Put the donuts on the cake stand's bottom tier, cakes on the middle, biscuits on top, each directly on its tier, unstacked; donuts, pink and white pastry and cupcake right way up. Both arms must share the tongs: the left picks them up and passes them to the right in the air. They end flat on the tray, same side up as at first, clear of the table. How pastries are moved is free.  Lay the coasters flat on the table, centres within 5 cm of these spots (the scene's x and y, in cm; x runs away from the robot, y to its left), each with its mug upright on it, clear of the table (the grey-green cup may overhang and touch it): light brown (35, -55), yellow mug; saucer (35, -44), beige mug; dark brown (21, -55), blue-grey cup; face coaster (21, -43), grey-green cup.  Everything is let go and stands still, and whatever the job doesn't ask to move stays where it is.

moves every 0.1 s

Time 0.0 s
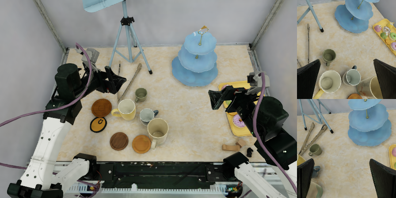C561 R559653344474516595594528521090 L465656361563525574577463447089

R506500500
R511499500500500498500
R518500500500500497500
R518499498500498496500
R518502497499497495500
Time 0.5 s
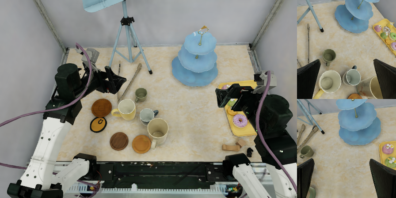C561 R567654346481518596595527514090 L465656361563525574577463447089

R516505496498497494500
R516510498495498494500
R519515500492500493500
R524518504488501493500
R527519506485501493500
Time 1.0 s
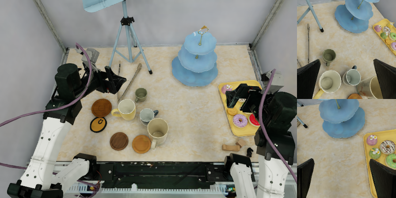C561 R579662347491531595598521502090 L465656361563525574577463447089

R530515507485501494500
R531512507486500493500
R533510503488499493494
R535509501489498493494
R526503499493497495495
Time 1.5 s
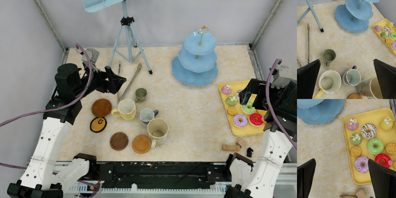C561 R595671349500551586598516490085 L465656361563525574577463447089

R523501497495495495500
R521500495497493494500
R524501494498493494500
R525502495498493493500
R520503497499492494500
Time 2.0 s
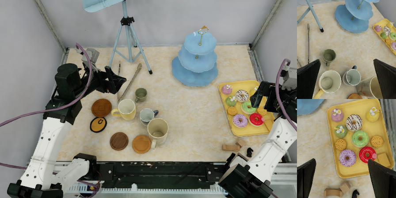C561 R607677348502559581599511490084 L465656361563525574577463447089

R517501499500491494500
R509496500502492495500
R507493501503493494500
R506492501504493494500
R506493501503495496500
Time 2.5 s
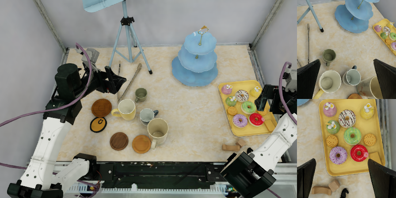C561 R613680347501562579600506494084 L465656361563525574577463447089

R507494502503495496500
R505495503503495497500
R505494503504495496500
R506495503504496496500
R506495503504496496500
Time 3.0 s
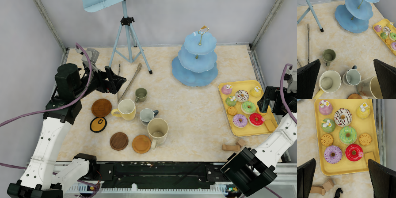C561 R616682346501562579600503496084 L465656361563525574577463447089

R506496504504496496500
R503497504503496498500
R501496504503496498500
R499496503503497499500
R499495503503497499500
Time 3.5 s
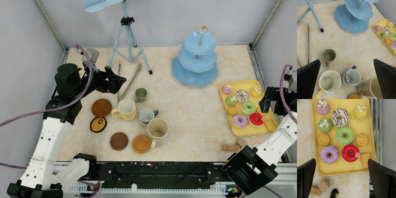C561 R617682347501562579600501498084 L465656361563525574577463447089

R498495503503497500500
R498495503503498500500
R498495503503498500500
R498495503503498500500
R498495503503498500500
R498495503503498500500
R498495503503498500500
R498495502503498500500
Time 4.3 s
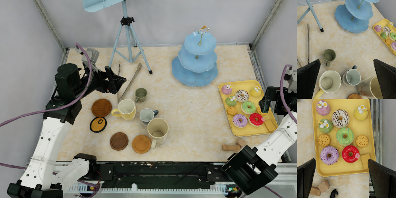C561 R617682347501561579600501499084 L465656361563525574577463448089

R499496502503498500500
R500497501
R500498500
R500498500
hold
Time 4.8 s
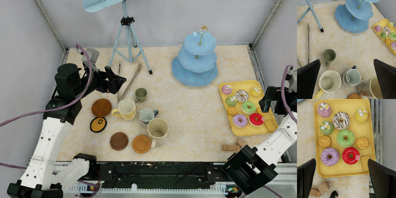C561 R617681347500559581600501500084 L465656361563525574577463448089

hold
R500489500
R500478500
R502466504501503500500
R503458507501505500500
R506467515502512501500
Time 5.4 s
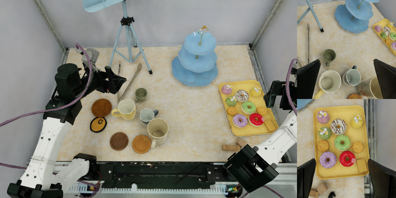C561 R619671349502556583600498499084 L465656361563525574577463448089

R510479522502519502500
R516498529502525503500
R526507534503530501500
R527510526503526500500
R529518524502526500500
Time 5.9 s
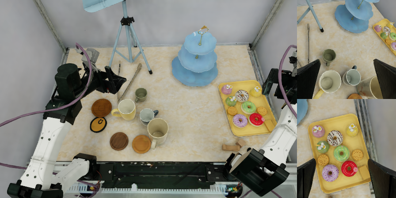C561 R621672359516556581598501480084 L465656361563525574577463448089

R531520525503525498500
R529523528503525498500
R528527530503525498494
R529525531504526497494
R529523530506526495500
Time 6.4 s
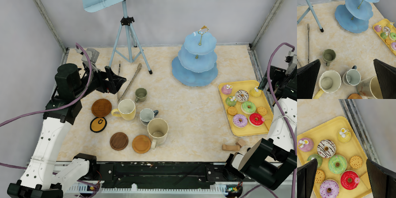C561 R626685369532557575592501460079 L465656361563525574577463448089

R528522532508526494500
R527520533509527493500
R524513530510524493500
R522510529509527493500
R521509526509530493500
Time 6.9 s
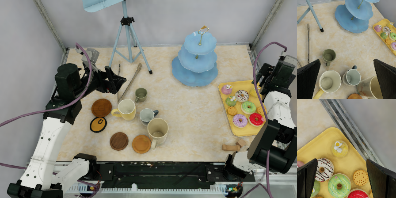C561 R631697381550554568581499442079 L465656361563525574577463448089

R519508523507531494500
R517506518506531495500
R517497513506530496500
R517487512507529495500
R514486510507526496500
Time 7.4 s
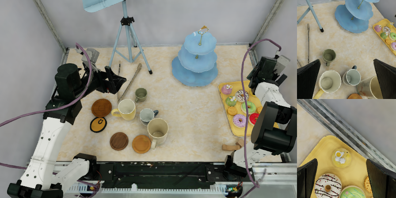C561 R633705388566553553564498423079 L465656361563525574577463448089

R511492505505523497500
R509500500502521498500
R508503499501519498500
R507504499501516498500
R506504499501515497500
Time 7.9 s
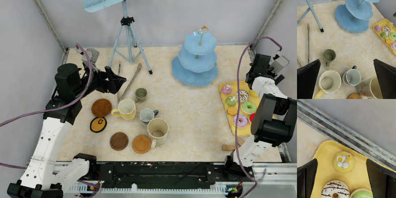C561 R635709389573554542551499414079 L465656361563525574577463448089

R505506499501513497500
R505508500502511496500
R505508500502509496500
R505506500503508495500
R505504499503507495500
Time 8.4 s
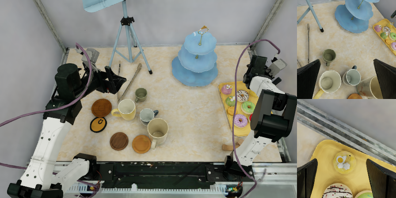C561 R635714390575554538546499411079 L465656361563525574577463448089

R504506497502507495500
R503507496501506496500
R503507496500506496500
R503507496500506496500
R503508496500506496500
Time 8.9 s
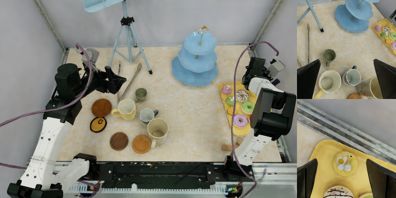C561 R635717391575554538545500411079 L465656361563525574577463448089

R503508495501506496500
R503505495500506496500
R503501495501506496500
R503498496501506495500
R503497496501506495500
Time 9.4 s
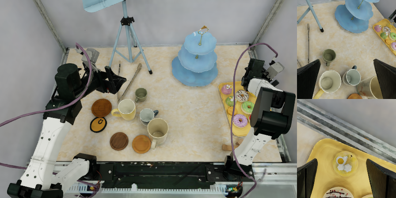C561 R635719391575554538545500411079 L465656361563525574577463448089

R503498495500506496500
R503499495500506496500
R503499495500506496500
R503499494500506496500
R503499494500505496500
R503499494500506496500
R503499495500505496500
R503499495500505496500
R503498495500505496500
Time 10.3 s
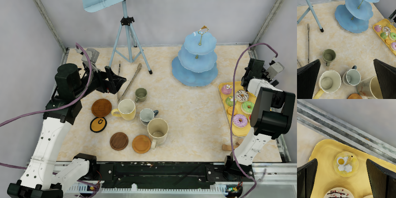C561 R635719391575553538545500411079 L465656361563525574577463448089

R503499494499505496500
R503499494499506496500
R503499494499505496500
R503499494499505496500
R503499494499505496500
R503499494499505496500
R503499494499506496500
R502499495499505496500
R502500495499504497500
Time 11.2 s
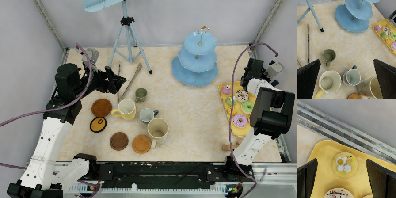C561 R635718390577552537544500410079 L465656361563525574577463448089

R502500496500504498500
R502500496500503498500
R502500496500503498500
R501505496500503498500
R501509496500503498500
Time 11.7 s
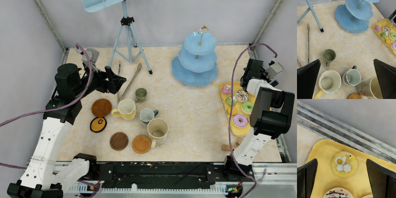C561 R635719390577552536543499410079 L465656361563525574577463448089

R500515496500503498500
R500520496500503498500
R500520497500503498500
R501516499501503498500
R503509500502503498500
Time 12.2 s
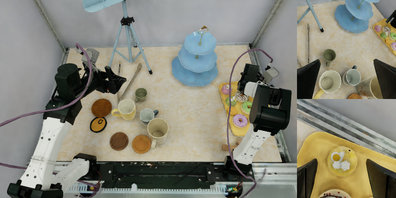C561 R634727389577553535543497410079 L465656361563525574577463448089

R503506500503503498500
R503505500502503498500
R502506499502503498500
R502508499501503498500
R502508498501503498500
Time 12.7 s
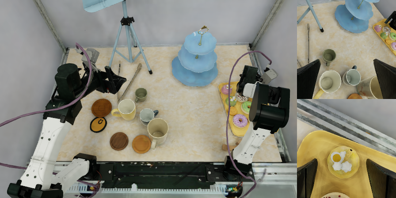C561 R635730389577553536543498410079 L465656361563525574577463448089

R502507498501503498500
R502504498501503498500
R502501498501503498500
R502499498501503498495
R502499498501503498495
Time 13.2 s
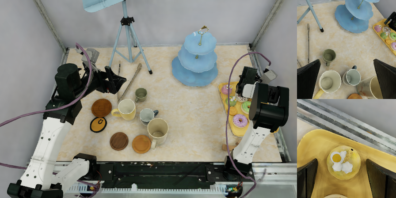C561 R635732389577552536543499410076 L465656361563525574577463448089

R502500497500503498492
R502500497500503498492
R502500497500503498492
R502500497500503498492
R502500497500503498492
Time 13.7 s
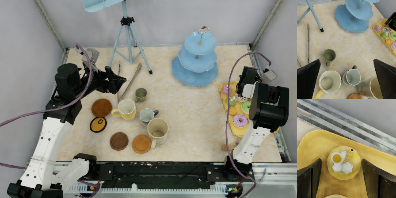C561 R635731389577552536543499410063 L465656361563525574577463448089

R502500497500503498492
R502500497500502499492
R501500498500502499492
R500500498500501499492
R500500499500501499492
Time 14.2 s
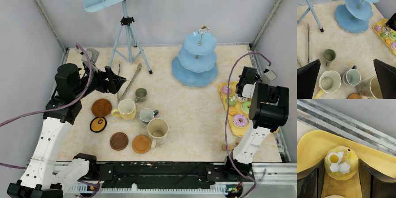C561 R635732389578551535542499409050 L465656361563525574577463448089

R500500499500501499492
R500500499500501500492
R500500499500501500492
R500499499500501500492
R500500499500501500495
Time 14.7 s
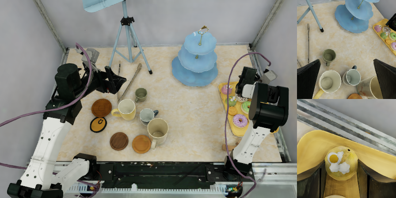C561 R635732389579551535541499409045 L465656361563525574577463448089

R501500499500501500495
R500500499500501500506
hold
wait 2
R501487499
R501474499
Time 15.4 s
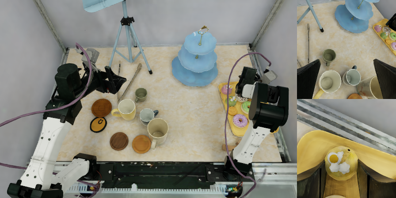C561 R635732389579551535541499409045 L465656361563525574577463448089

R500458499
R499441501
R487425503503499496500
R475418503505499493500
R458423497505498492500
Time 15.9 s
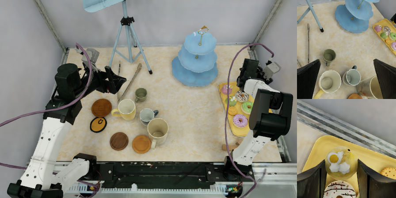C561 R630714389579549537543498410045 L465656361563525574577463448089

R451430493504498491500
R447438489504496492500
R446442487503494493500
R452451487503493495500
R458457487502493497500
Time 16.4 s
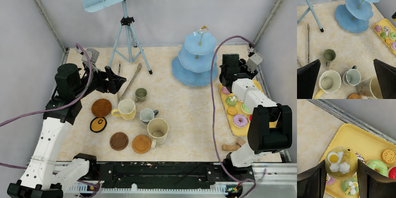C561 R606697388577542548554498416045 L465656361563525574577463448089

R463464488501493498500
R475471490501495499500
R473473493501494500500
R470473495502494500500
R462471497502492500500
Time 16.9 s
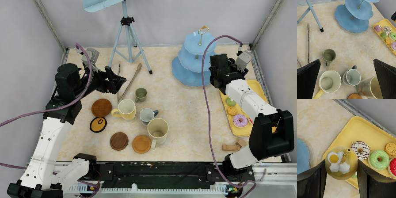C561 R592692386571542556563496422045 L465656361563525574577463448089

R469472498503493500500
R471474498503494500500
R470476499503495500500
R462474502503494500500
R469477502503495500500
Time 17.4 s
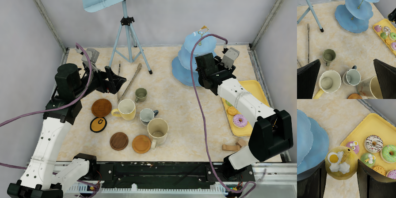C561 R576686387563541565572499431045 L465656361563525574577463448089

R471484504501496499500
R471489504500496498500
R463488507500494498500
R469487505501495499500
R470486506501496499500
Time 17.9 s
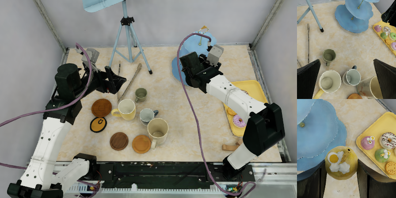C561 R562685389557541571578498437045 L465656361563525574577463448089

R470486507501497499500
R463486511501495499500
R471489507501496499500
R472490508500496498500
R471489510500497499500
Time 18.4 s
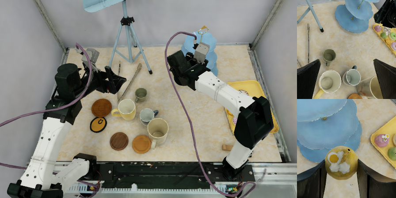C561 R548684393552541575583498444045 L465656361563525574577463448089

R471488512501497499500
R473492513
R480495512499499499500
R487495515
R491496516499501500500
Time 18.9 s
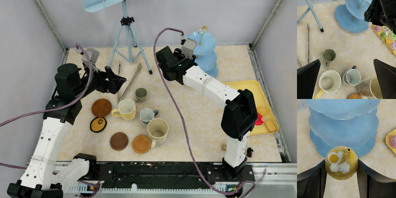C561 R537685399549541577585499447045 L465656361563525574577463448089

R498501518498501500500
R503505522
R508506521
R511505519499501501500
R510501517
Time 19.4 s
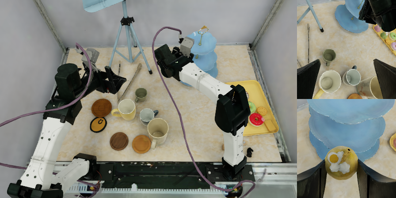C561 R537689405551542575583497445045 L465656361563525574577463448089

R508499515
R510505517498500502500
R513512521497501503500
R516517522496502502500
R515515523496502503500
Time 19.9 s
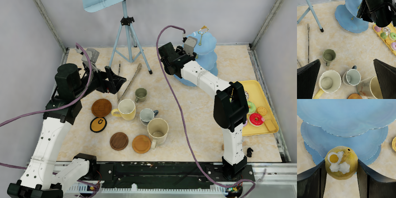C561 R542695410554544572581496442045 L465656361563525574577463448089

R509505517498501503500
R505500515499500504500
R504500512500500504500
R504500511500500504500
R505502511500500503500
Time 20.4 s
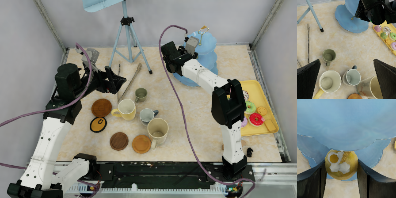C561 R544699413555546570580496440045 L465656361563525574577463448089

R504502510500500503500
R504501510500500504500
R503500509499500503500
R504501508499501503500
R503501509499501503500
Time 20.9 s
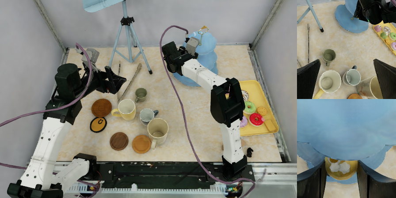C561 R545702415555547569579496439045 L465656361563525574577463448089

R504501507499501504500
R504499506500501504500
R504498504499500503500
R503497504
R502497503
R502497503
R502497503
R502497503
R502497503
R502497503
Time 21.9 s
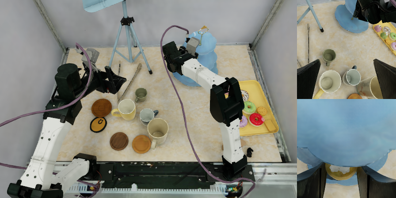C561 R545703416555548568579497439045 L465656361563525574577463448089

R502497503
R502496503
R502497502
R501498501
hold
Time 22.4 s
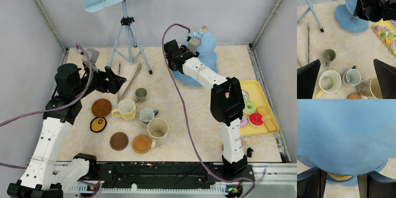C561 R546702417554549568579498439045 L465656361563525574577463448089

hold
hold
hold
R501499500500500500517
R501499500500500500517
R501500500500500500513
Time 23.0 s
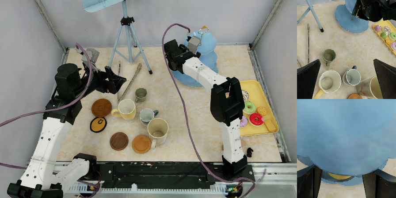C561 R546702417554549568579498439061 L465656361563525574577463448089

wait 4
R498492497501499499500
R495484494
R492477490502497498500
R491470487503497498500
R484461479505494497500
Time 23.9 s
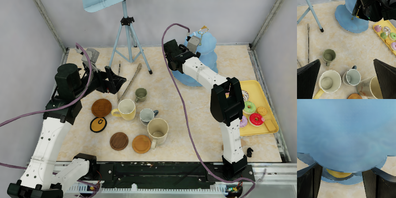C561 R545702416554550568579497439061 L465656361563525574577463448089

R478452471507492496500
R477448462507493496500
R481451457506496496500
R499461456504500496500
R516472454502502495500
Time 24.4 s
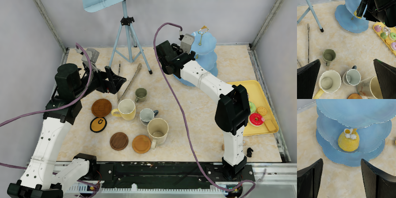C561 R535686405546546576585500448061 L465656361563525574577463448089

R523480462501503496500
R533483466502504496500
R537485471503504497500
R537491474503504496500
R541491480504505497500
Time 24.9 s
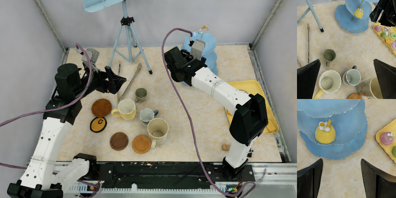C561 R545683393549546575584498446061 L465656361563525574577463448089

R545491487505505498500
R547495488505505497500
R548497490505505497500
R545499492505504497500
R545501494504503498500
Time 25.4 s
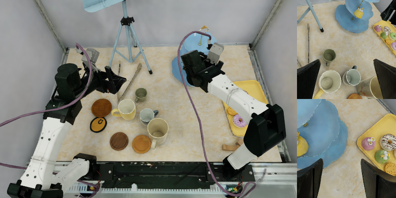C561 R564684389556542572580497439061 L465656361563525574577463448089

R532501496503502498500
R530503496503500499500
R530506496504499499500
R534510493503499499500
R538511493503500500505
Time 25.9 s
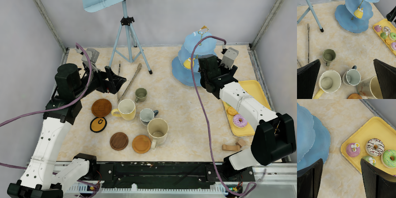C561 R579688387560541569576496436062 L465656361563525574577463448089

R535511495504499500505
R525510496504498500500
R523514494502499501500
R522516493501501503500
R524520488499503504500
